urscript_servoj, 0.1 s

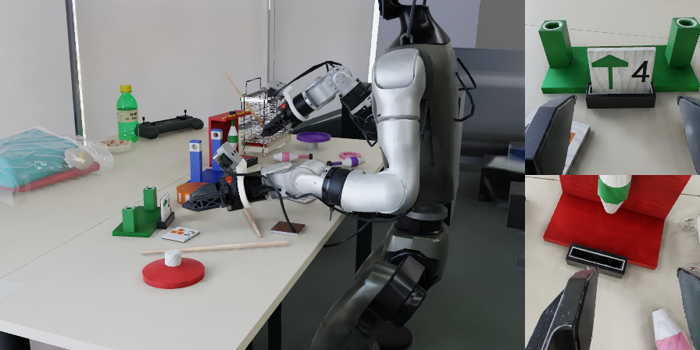R joints -28 -28 -12 -24 38 84 -18, 357 -219 87, 79 -6 -61, 3 -99 13, 44. L joints -1 22 -5 -16 -25 18 25, 339 220 48, 94 22 -24, 23 -97 -2, 57. Camera -159 1178 400, 34 -90 -27, -93 -35 0
servoj([-0.4877, -0.4842, -0.2112, -0.4150, 0.6660, 1.4741, -0.3145]) # right
rq_move(121) # right
servoj([-0.0098, 0.3775, -0.0875, -0.2735, -0.4307, 0.3191, 0.4375]) # left
rq_move(80) # left

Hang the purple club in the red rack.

servoj([-0.4850, -0.7015, -0.2361, -0.3778, 0.9103, 1.6112, -0.2703]) # right
servoj([-0.0119, 0.3780, -0.0886, -0.2720, -0.4307, 0.3247, 0.4390]) # left
rq_move(78) # left
